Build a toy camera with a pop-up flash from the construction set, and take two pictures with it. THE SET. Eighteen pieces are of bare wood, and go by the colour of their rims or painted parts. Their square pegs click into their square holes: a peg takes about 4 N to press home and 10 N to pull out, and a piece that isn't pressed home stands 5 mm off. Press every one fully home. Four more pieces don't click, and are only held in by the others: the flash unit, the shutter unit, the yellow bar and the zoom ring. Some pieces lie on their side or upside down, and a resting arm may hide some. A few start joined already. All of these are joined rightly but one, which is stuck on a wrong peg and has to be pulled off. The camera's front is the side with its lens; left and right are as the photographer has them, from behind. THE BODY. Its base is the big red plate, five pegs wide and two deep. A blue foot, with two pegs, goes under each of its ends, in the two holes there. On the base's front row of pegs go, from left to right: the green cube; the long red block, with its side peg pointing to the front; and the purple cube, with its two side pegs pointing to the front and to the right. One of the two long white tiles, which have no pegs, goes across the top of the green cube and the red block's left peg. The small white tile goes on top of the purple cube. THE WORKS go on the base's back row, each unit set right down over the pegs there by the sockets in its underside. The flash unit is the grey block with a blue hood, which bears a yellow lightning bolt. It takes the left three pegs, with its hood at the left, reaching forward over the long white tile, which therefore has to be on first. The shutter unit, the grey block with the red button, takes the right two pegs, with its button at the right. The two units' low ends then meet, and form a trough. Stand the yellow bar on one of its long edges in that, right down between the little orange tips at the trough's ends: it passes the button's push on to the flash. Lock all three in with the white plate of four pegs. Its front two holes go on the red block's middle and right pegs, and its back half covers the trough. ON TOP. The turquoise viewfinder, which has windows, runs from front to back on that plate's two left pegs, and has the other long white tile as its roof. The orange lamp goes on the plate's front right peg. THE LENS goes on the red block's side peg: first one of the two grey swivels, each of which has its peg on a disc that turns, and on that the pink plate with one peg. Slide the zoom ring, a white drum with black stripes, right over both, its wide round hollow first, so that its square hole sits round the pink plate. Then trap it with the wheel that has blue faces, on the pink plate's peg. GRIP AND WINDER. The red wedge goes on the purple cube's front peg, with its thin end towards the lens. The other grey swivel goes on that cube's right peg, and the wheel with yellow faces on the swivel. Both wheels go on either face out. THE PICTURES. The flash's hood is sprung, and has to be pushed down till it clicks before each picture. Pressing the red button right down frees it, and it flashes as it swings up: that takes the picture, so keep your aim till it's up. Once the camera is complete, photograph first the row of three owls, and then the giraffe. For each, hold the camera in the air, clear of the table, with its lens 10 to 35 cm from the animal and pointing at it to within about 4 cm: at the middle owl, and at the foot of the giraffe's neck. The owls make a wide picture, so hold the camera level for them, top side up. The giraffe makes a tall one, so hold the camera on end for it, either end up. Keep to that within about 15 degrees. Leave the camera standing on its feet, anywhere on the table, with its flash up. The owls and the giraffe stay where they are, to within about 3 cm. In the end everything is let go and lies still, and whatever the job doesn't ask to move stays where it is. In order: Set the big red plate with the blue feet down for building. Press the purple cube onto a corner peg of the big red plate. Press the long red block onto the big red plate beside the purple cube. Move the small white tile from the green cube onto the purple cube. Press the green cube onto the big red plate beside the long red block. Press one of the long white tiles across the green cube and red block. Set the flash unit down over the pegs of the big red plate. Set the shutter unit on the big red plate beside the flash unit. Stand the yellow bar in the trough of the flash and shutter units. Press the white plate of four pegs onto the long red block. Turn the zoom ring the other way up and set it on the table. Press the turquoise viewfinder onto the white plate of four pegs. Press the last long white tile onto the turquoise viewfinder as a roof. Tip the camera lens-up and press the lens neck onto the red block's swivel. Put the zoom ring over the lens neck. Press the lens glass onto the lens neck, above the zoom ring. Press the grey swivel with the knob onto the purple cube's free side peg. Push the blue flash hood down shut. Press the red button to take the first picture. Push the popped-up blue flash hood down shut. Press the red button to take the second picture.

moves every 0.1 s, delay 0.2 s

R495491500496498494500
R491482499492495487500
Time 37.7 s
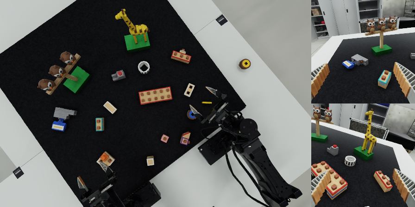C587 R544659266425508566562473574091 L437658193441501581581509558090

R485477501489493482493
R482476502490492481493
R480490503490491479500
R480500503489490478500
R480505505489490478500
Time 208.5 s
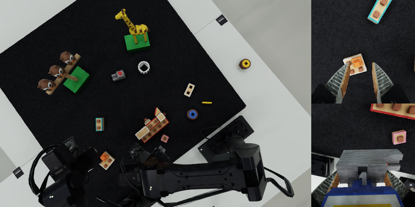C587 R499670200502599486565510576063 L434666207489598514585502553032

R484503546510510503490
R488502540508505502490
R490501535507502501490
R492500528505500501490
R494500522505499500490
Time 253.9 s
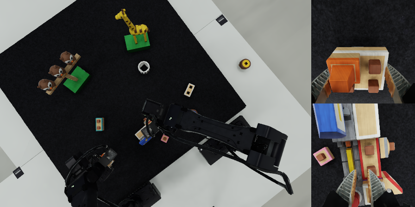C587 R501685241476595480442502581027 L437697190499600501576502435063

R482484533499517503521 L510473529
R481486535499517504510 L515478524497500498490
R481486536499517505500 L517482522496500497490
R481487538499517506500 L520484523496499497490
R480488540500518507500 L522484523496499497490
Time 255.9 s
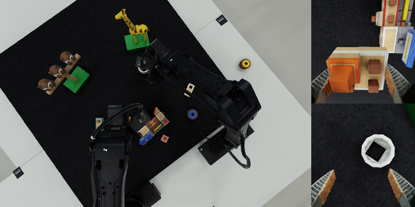C587 R493693300457590506520503598077 L473660235499599511564510424063

R483499516503504507500 L538498502496499500490
R485497511502503506500 L539502498494499500490
R487493508502502506500 L540504496494499500490
R488489507502501505500 L530512489491498501490
R489488506502501505500 L521518485490497502490
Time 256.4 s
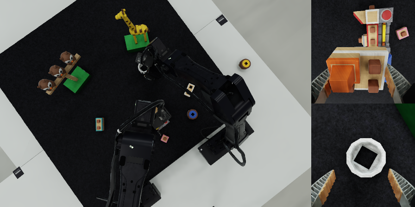C587 R492698305455589509526503597077 L490656237501599510561508421063

R490489505501501504500 L509517488492497502490
R491489505501501504500 L503515493494497502490
R491489504501500504500 L500514495495498502490
R492490504501500504500 L500512497496498502490
R494492503501500503500 L503522499496499502490
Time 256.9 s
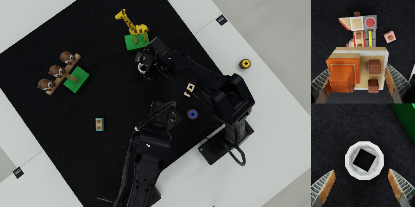C587 R491697306453588510527503596077 L497657234500600505561504421063

R497496502 L505532501496499501490
R499498501 L505539503497499501490
R499498500 L504537507
L503527508
L503523509
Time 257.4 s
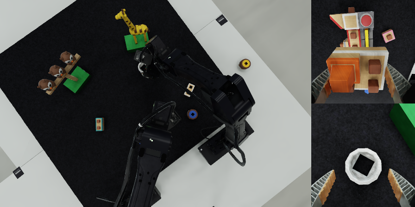C587 R489695307451586511527503596077 L498666232499600500562501421063

L503522507
L505525504
L507524502499500497490
L508521501498500496490
L507518501499500497490
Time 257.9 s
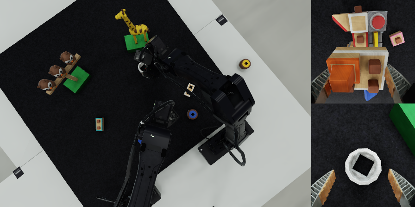C587 R489695307451586511527503596077 L496671234495600503562505422063

L506518501
L505518501
L504516501
L504513501
L503511501
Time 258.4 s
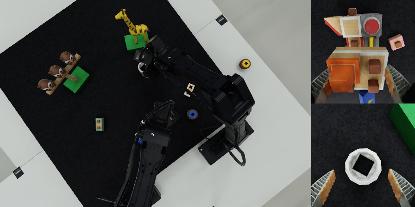C587 R489695307451586511527503596077 L497675234497600503562504422063

L503510501
L503510501
L503509500
L503509500
L503508500
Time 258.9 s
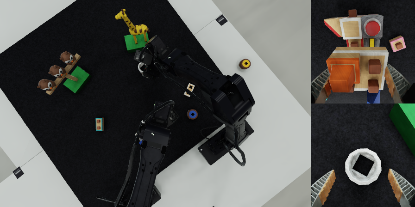C587 R489695307451586511527503596077 L498676235498600503562504422063

L502505500
L502502500
hold
hold
hold
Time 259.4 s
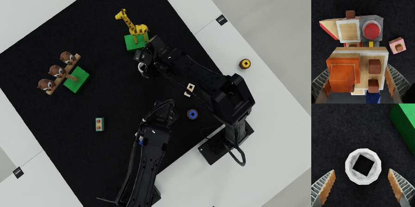C587 R489695307451586511527503596077 L498678235498600502562503422063

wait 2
R498506502 L500502500500498500490
R495512503 L500505500
R494516504501500500500 L501507501500497500490
R494520503 L501506502501497500490
R496522502 L501505503501497500490
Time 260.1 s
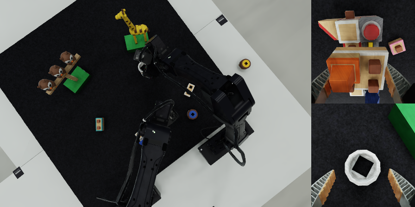C587 R489695307450586512527502596077 L498679234498600502563502423063

R496521501 L500505502
R496520501 L499505501
R495519501 L499506500
R495519500 L498506500
R495516500 L498503501
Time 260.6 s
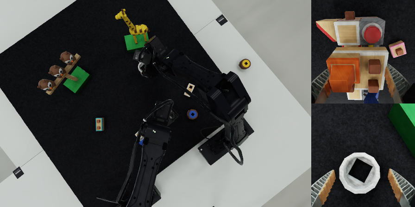C587 R488699309450586512527502596077 L499681234498600502565502424063

R496514499 L499501501
R497512498 L499500502
R497511498 L499500502
R498512497
R498511497
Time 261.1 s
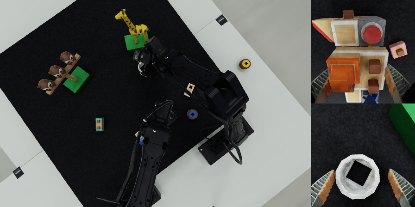C587 R487701309450586513527502596077 L498682234498600502565502424063

R499507498
R500503499
hold
hold
hold
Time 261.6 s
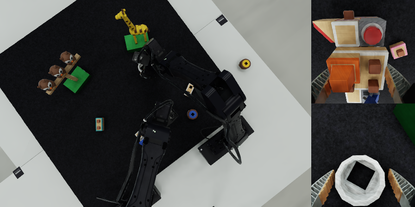C587 R486703309451586512527502596077 L498682234498600502565503424063

hold
R501500499500500501460 L498500500
R501500499500500501460 L498500501
R501500499500500500478
R502501498499499500479
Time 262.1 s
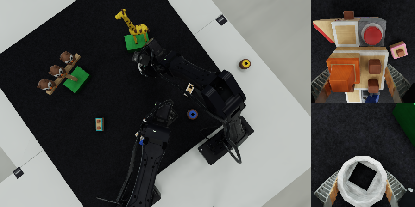C587 R486703309450586513527502596057 L499682234499600502565503424063

R502501498499499500479
R502501498499499500479
R502497498
R502493499
R502490499
R502487499
R501484498
R501481498
R500480500
R500480501
R499481502
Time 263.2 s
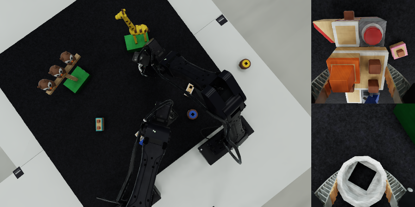C587 R487703308451586512527502596057 L499682234499600502565503424063

R498481503
R498481503
R498481503
R497482504502500502490
R496484504503500503490
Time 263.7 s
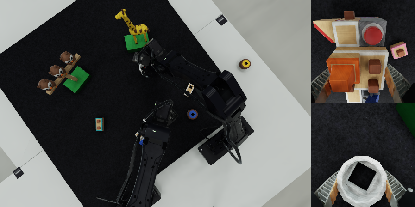C587 R487703307452587510527504596057 L498682234499600502565503424063

R496490503502500502490
R498498502
R499502501
R500504501
R500504500
